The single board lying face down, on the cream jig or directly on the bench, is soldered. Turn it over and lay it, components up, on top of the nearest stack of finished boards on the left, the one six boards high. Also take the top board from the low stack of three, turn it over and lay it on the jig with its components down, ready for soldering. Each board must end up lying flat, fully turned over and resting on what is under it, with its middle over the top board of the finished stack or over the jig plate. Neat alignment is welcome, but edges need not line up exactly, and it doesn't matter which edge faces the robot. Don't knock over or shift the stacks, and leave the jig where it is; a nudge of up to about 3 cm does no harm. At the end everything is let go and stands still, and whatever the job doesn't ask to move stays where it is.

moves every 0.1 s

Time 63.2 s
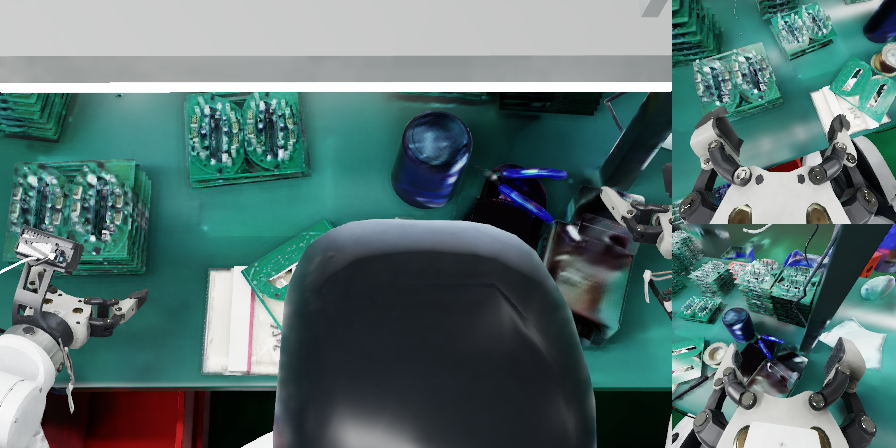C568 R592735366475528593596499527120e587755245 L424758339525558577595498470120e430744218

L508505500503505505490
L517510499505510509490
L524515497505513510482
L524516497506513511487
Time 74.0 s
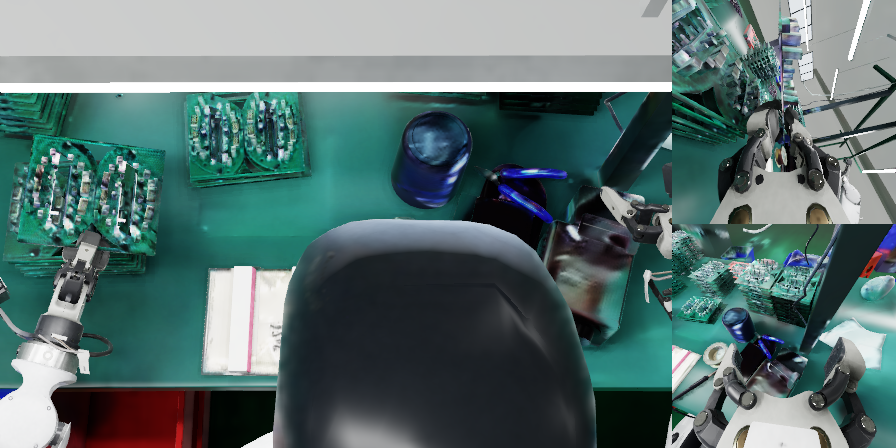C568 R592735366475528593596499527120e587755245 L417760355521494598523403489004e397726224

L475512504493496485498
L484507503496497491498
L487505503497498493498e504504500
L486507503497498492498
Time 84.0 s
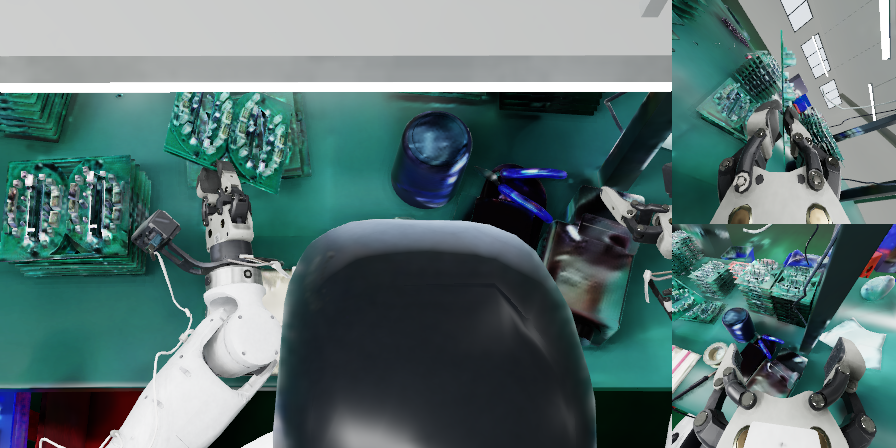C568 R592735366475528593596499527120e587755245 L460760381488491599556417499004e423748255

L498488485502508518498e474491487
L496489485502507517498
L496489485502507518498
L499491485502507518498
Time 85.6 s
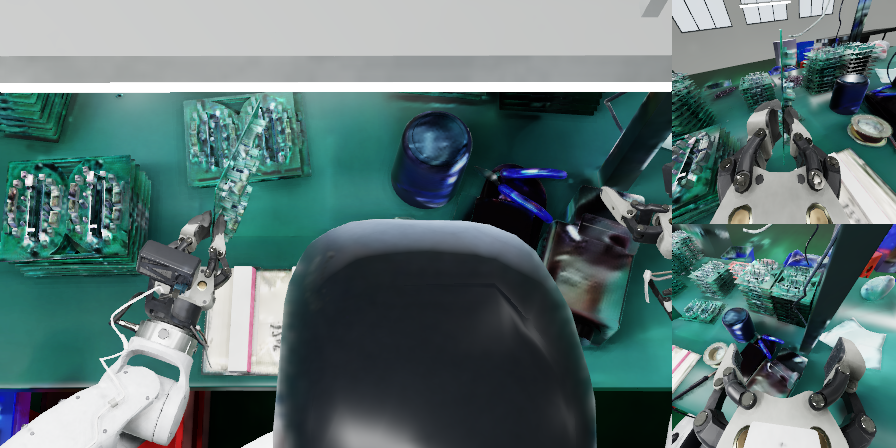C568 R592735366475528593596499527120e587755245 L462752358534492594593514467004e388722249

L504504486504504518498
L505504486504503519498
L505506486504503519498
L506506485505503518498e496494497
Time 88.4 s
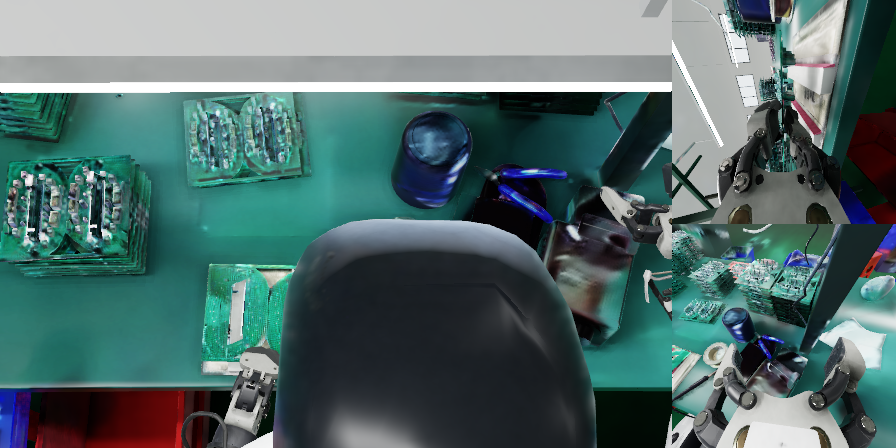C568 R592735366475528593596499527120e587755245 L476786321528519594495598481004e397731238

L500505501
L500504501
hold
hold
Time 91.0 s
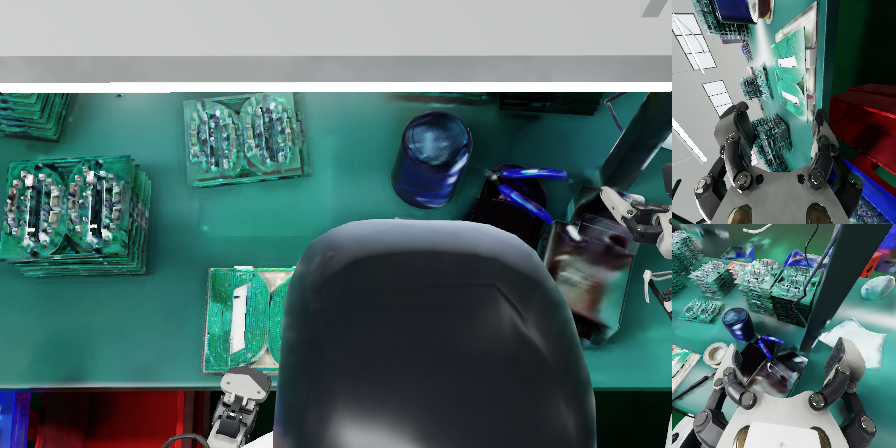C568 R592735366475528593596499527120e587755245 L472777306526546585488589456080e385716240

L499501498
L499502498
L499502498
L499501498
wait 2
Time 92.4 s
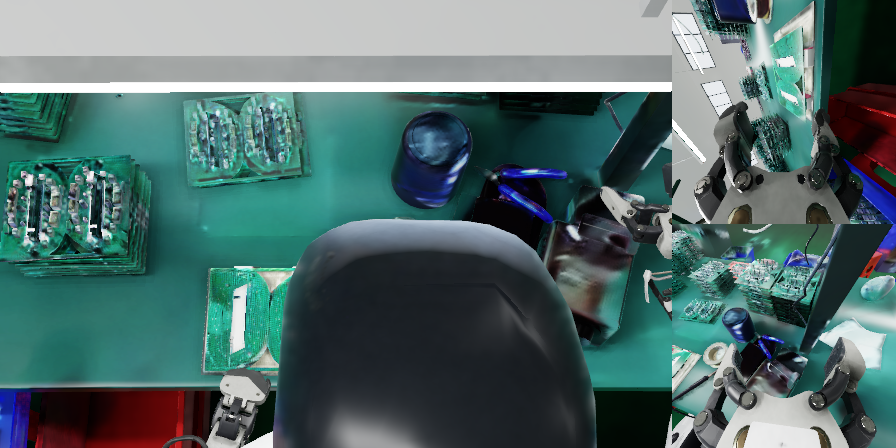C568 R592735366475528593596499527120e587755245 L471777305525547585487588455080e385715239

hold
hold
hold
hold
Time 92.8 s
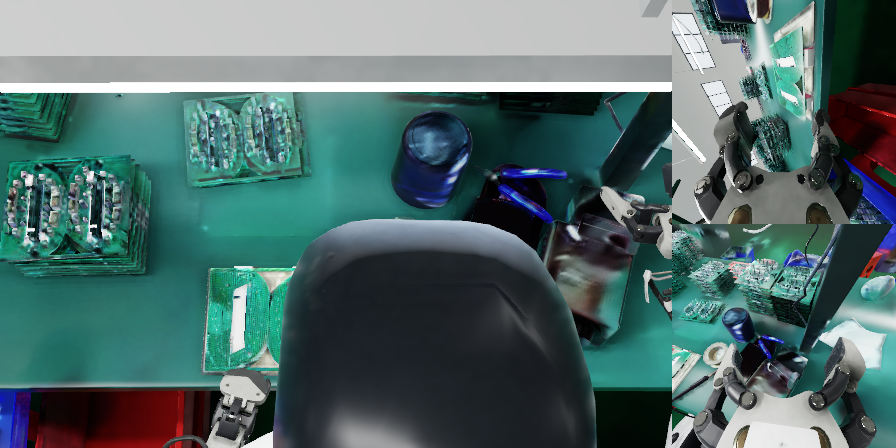C568 R592735366475528593596499527120e587755245 L471777305525547585488588455080e385715239

done
